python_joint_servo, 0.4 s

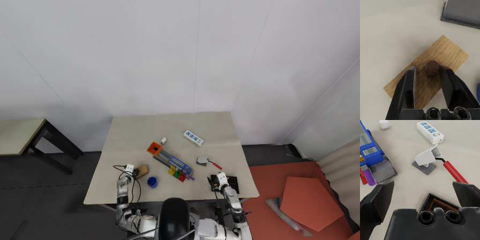R joints 9 -63 -22 -25 61 41 18, 290 -222 132, 79 38 -47, 43 -90 -1, 80. L joints -17 55 14 11 -25 50 -40, 338 315 65, 73 -20 -65, -25 -97 2, 29. Camera -47 -39 1093, 65 4 -76, 3 -100 -3
right.servo_j([0.162, -1.095, -0.390, -0.438, 1.058, 0.708, 0.311])
right.gripper.move(0.080)
left.servo_j([-0.293, 0.967, 0.240, 0.191, -0.439, 0.878, -0.699])
left.gripper.move(0.029)

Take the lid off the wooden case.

left.servo_j([-0.296, 0.964, 0.238, 0.185, -0.440, 0.880, -0.698])
left.gripper.move(0.026)
